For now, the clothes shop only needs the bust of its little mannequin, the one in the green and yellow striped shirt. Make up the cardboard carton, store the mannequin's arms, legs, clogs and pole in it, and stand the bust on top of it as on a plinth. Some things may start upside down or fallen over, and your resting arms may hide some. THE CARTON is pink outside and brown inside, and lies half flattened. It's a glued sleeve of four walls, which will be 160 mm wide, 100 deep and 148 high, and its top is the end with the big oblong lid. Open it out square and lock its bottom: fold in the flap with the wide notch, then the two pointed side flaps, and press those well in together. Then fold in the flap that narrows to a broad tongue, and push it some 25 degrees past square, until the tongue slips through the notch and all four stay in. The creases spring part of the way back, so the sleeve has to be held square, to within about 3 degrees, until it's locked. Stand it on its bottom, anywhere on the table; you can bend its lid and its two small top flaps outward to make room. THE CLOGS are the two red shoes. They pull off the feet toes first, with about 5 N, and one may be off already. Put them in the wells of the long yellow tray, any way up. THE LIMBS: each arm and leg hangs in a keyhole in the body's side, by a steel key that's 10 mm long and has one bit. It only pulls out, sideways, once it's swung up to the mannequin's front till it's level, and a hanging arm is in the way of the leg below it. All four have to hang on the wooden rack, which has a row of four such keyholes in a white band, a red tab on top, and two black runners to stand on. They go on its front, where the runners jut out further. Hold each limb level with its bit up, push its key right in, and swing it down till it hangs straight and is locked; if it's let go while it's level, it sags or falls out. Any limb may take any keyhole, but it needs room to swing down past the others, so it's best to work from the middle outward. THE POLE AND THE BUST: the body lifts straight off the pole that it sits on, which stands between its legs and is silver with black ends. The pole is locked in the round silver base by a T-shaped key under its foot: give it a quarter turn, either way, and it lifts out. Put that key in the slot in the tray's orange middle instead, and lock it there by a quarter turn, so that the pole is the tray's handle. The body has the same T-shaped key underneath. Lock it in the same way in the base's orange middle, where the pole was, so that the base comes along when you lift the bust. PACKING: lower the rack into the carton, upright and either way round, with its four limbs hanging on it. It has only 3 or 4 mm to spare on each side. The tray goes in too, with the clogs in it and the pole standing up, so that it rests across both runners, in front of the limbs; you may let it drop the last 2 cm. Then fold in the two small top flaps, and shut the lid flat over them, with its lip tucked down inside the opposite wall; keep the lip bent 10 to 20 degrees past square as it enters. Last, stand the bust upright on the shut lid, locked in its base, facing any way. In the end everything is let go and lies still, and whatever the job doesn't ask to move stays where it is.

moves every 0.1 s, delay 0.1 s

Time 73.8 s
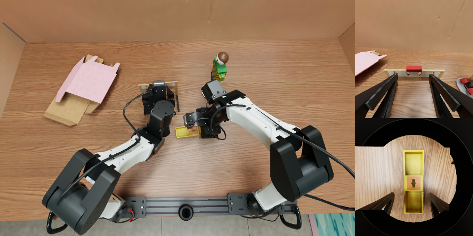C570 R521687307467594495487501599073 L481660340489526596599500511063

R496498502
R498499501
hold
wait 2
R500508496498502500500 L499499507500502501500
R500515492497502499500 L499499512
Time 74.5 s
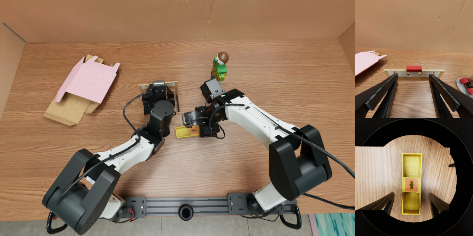C570 R520687308467594495485500599073 L481660341489526596599500511063

R500520489496503499500 L498499515501503501500
R502518488496503499500 L496499512
R502517489496503499500 L495502511500500501500
R500515491497503499500 L496502511
R499516491496502499500 L495503512
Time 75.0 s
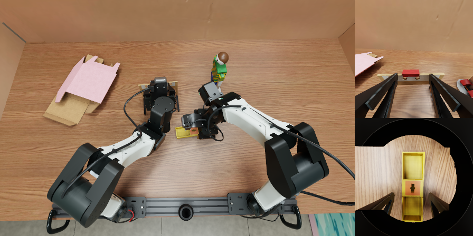C570 R519691307467594495485500599073 L483661345491526596600501509063

R501514490496502499500 L493502509
R500511493498502499500 L494499506
R498508496 L494498504
R496508498499501500500 L494497504
R496507500 L494498504
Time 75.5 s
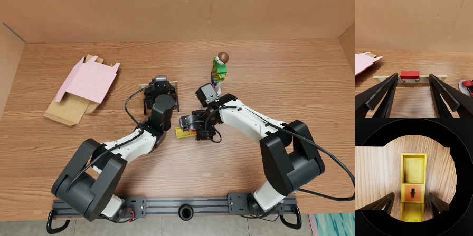C570 R517694306467594493485502599073 L482662346491527596600501509063

R498505500 L494498504
R498502501 L496499503
R498501501 L498499501
R499501501
R499501501
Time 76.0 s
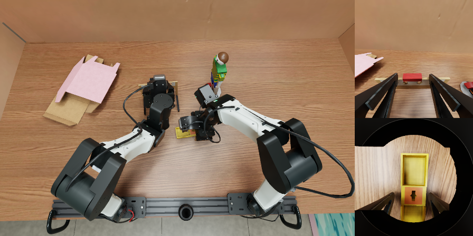C570 R517694306467594493484502599073 L481661347491526596600501509063

R499501501
hold
hold
hold
hold
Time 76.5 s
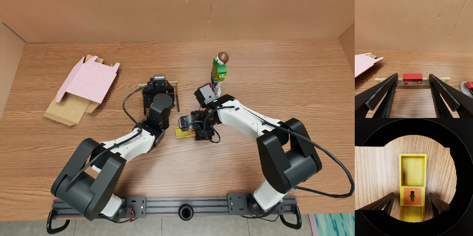C570 R516694307467594494486502599073 L481661347491526596600501509063

hold
hold
R500501499500499500468 L500499500500499499466
R500501499500499500468 L500499500500499499466
R500501498500499500485 L500499500500499499485
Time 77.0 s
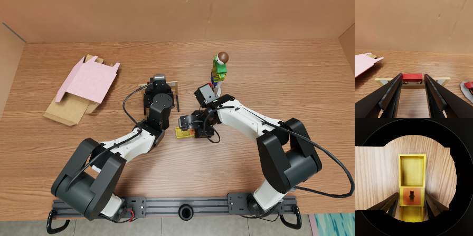C570 R516694307467594494486502599046 L481661347491526596600501509036

R501501498500499500495 L500500500500499500494
R501501498500499500495 L501500500500500499494
R501501498500499500495 L501500500500500499494
R501501498500500500505 L501500500500500499504
R501501499
R501501498
R501501498
R501501498
R501501498
R501501498
R501501498
R500492500501499501500 L500494499
R499483502503499502500 L499487498501499500500
R497476506504499503500 L498485497
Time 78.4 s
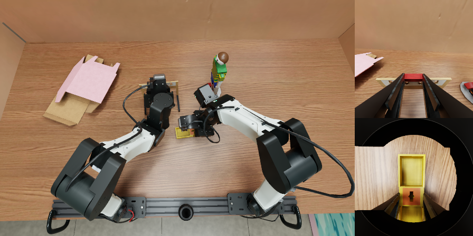C570 R516694307467594494486501599046 L481661347490528596600501510036

R494469510506499504500 L498483497
R497464512507500504500 L498478498503499499500
R500460514508500505500 L498473499503499499500
R512467502506500504500 L501471498504500499500
R520475491504500504500 L505471497505502498500
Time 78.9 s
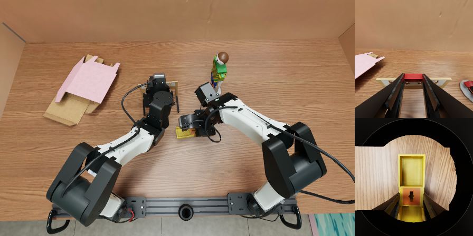C570 R517689306466594494485500599046 L481658346490529595600502510036

R529484481501501503500 L507475495504503499500
R524490482 L508480495503503499500
R526489484500502503500 L516488487501507500500
R530486485501503503500 L522494478499511501500
R535485484502504503500 L525500472498514502500
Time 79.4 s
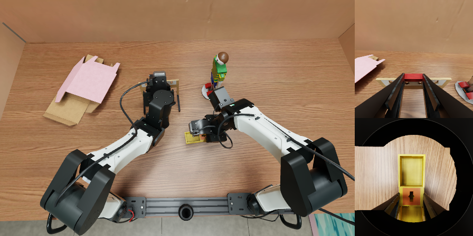C570 R529687298466594493488503599046 L484654344494529596600501506036

R537485488503504503500 L527502469498516502500
R539487489503505503500 L529504468497517503500
R539489490503505503500 L531501469498518503500
R539489492504505502500 L533499470499519503500
R540490494504505502500 L533499470499519503500
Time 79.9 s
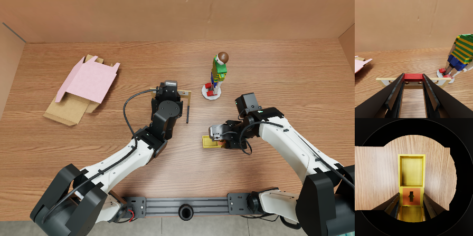C570 R546685292465593497498503600046 L495654334513531594599500486036

R541491495504506502500 L533501470499519503500
R541491499504506501500 L534494473500519502500
R541491502504506500500 L535488475501518502500
R542490505505506499500 L537482477503518501500
R532490506505504499500 L530480484504514499500
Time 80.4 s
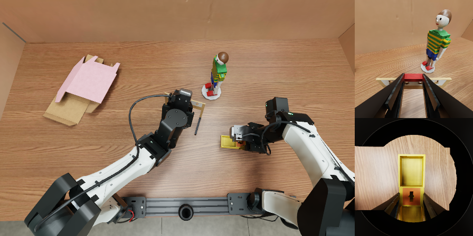C570 R563684291464593502512503599046 L509653325532534588594500465036

R534490509505504498500 L530483485504514500500
R539490511504506497500 L531490483502515501500
R547491512504508496500 L536495480501517502500
R538492510503506496500 L530496483501515502500
R539493509502507497500 L532497483501516502500
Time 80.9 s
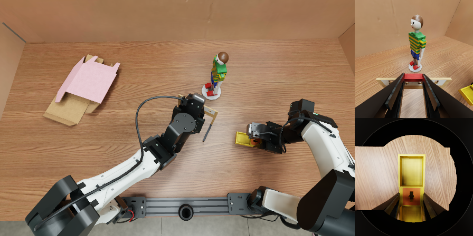C570 R577683293466594508522500597046 L520650320547533582587499451036

R542493509502509498500 L535498482501517503500
R548494510502511498500 L540497479501519502500
R535494508502507497500 L530497483502515502500
R535494510502508497500 L530497484502514502500
R539494513502511497500 L532497484502515502500
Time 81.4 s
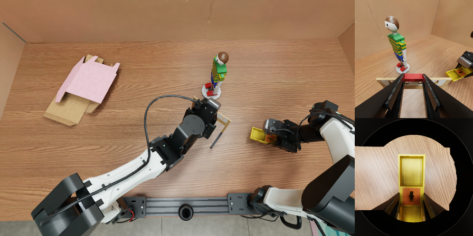C570 R590683295467594512534500594046 L531650315559534573578499437036

R548495516502515497500 L538496481502517502500
R539495513502512497500 L531496483502515502500
R540495515502513498500 L534496483502516501500
R543495517502516498500 L538496482502518501500
R545495519502517499500 L541497481502519501500
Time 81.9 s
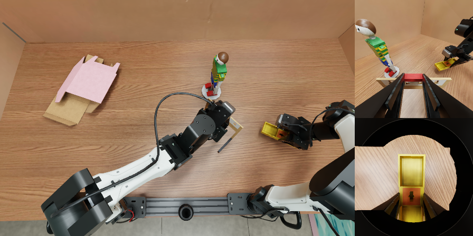C570 R604684300470594518548499588046 L543648310571534562566498425036

R544495519502519500500 L544497479502521501500
R544495522503520500500 L546497479503522501500
R541495521503519500500 L543497480503521500500
R540495522503519501500 L544499481503521500500
R540495523503520501500 L546499482503521500500
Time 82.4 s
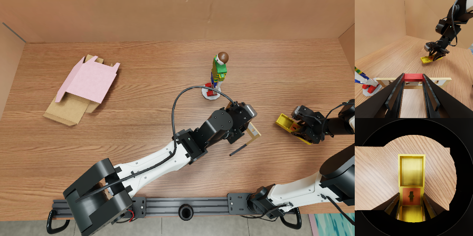C570 R619686307474594524565499576046 L559648306583533545548498413036

R538495522503520501500 L544499482503521500500
R535496519502519501500 L544501483503521500500
R533498517501518500500 L545501485503522499500
R531499516501516500500 L545502486503521499500
R525500511501513500500 L543507492503521499500
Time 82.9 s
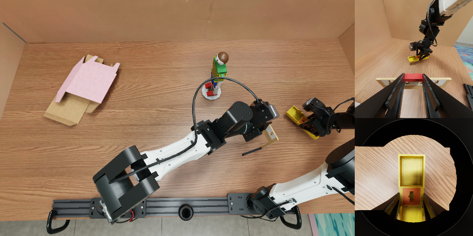C570 R630688314479594528578499562046 L577648305591532526529497404036

R522501507501511499500 L542509498503520498500
R519501505501509499500 L539511502503519498500
R512504502500506499500 L532516505503516499500
R506507499499504500500 L524517508503513499500
R502508497498503500500 L518516511503510498500
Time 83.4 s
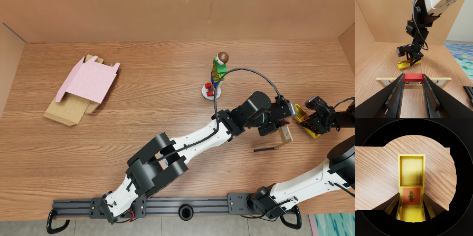C570 R633691316480593530582499557046 L593654306595531508510497401036

R499511494497502501500 L513514511503508499500
R499510493497502501500 L508510508503506499500
R501506495498502501500 L503509503503505499500
R503502496 L501509501503504499500
R504501497 L500510501503503499500
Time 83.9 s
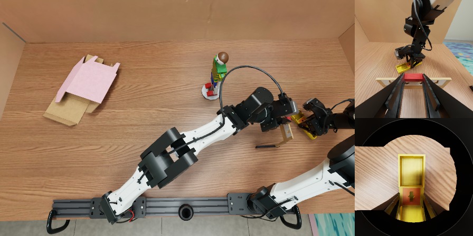C570 R632694315479594528582501557046 L597658309595530503505496400036

R504501497 L499512502503503500500
R504501497 L498514502502503500500
R503501498 L498513502502503500500
R502500499 L499509503503502499500
R502499499 L500505503504502497500
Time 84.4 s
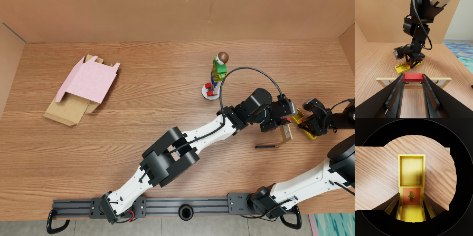C570 R632694315479594528583501556046 L597660309596529503504497400036

R502499500 L500504503504502498500
R502499500 L498507502503502500500
L498509502
R502499500 L498508502
R502499501 L498508502
R502499501 L498508502
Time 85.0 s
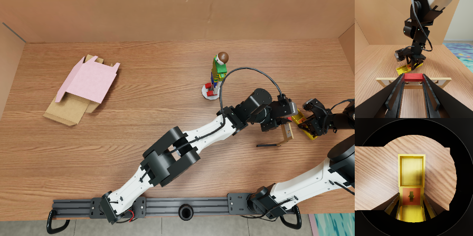C570 R632695315479594528583502556046 L598660310596527503503499400036

R501499501 L498506502
R501498501 L498503501
R501498501
R501498501
R501498501
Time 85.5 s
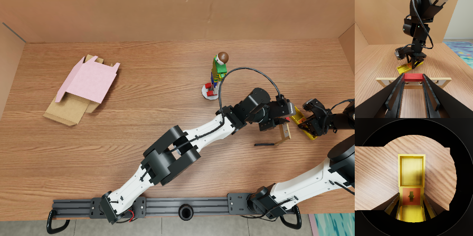C570 R632695315479594528583502556046 L597661310596527502502501400036

R501498501
R501498501
hold
hold
hold
L500502499
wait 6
R501499500500500500521 L500500500499500500522
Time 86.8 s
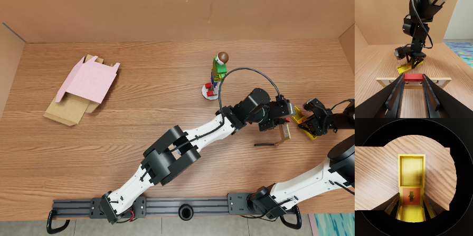C570 R632694315480594528583501556046 L597661310596527502502501400036

R501499500500500500521 L500500500500500500522
R500500500500500500512 L500500500500500500513
R499501499
R498501499
R498501499
R498501499
R499501499
hold
R499501499
R505486501502500497500 L495484499501500498500
R511471503504500495500 L490467498503500496500
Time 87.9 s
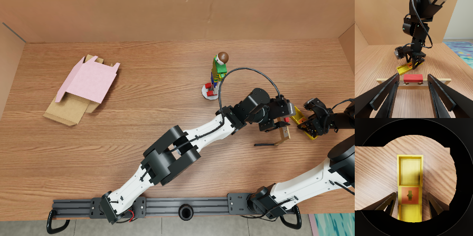C570 R633694315480594528583501556066 L597661310596527502502501400057

R513467502505500494500 L482465498503500496500
R515465502506500493500 L477464500503500495500
R510464500505499495500 L467465502503499495500
R506463499504498497500 L459471502502498497500
R506469501504498497500 L469475501502499498500
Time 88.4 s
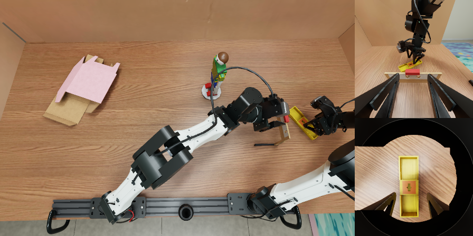C570 R635685314481594529584500554066 L587657310596526504503501400057

R501464510506497498500 L479476504503494496500
R493459517506496500500 L484478505504490496500
R488453524507496501500 L483483508502486497500
R490463522507497500500 L488483509501488497500
R482467525507495503500 L488481509501485496500
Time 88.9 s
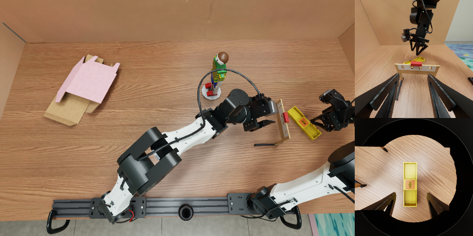C570 R634673317479593531583500556066 L580654311596524513513503401057

R474468524506493507500 L487481509501482496500
R475470526506493507500 L487482508501481496500
R472473527507492507500 L488481508502481495500
R468478525507490509500 L488481507502482495500
R465477525508489510500 L487483508501482496500
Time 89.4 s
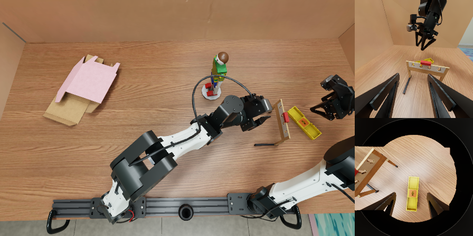C570 R625661323470589533578503562066 L575653315592520533533504406057

R474484521507491507500 L489482507501486496500
R472484520508491507500 L489481507502485496500
R467484519507490509500 L488481506502484495500
R460480522508489511500 L486481506502482495500
R469485520508491508500 L489482505502486496500
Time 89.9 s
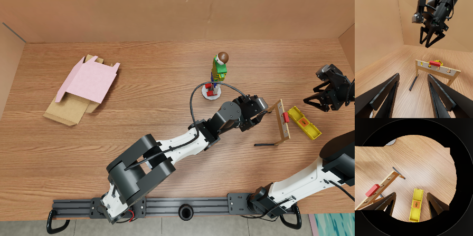C570 R614652329458584535571506570066 L570653318585518549549505413057

R468486519508491509500 L488482506502486496500
R464485518507490510500 L486481507502484495500
R458482520508488511500 L485482506502483495500
R466487518508490509500 L488482504502486495500
R466488517508491509500 L487482505502486495500
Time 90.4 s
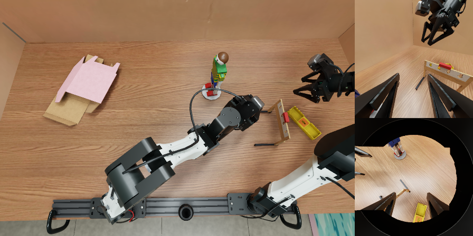C570 R601646335447576536562507578066 L566652322576515563563506423057

R463487517508490510500 L485482505502484495500
R456484518508489512500 L484481505502482495500
R465487515507491510500 L487482503502486495500
R465489516508491510500 L487488505502486496500
R463488517509490510500 L486495507501484497500
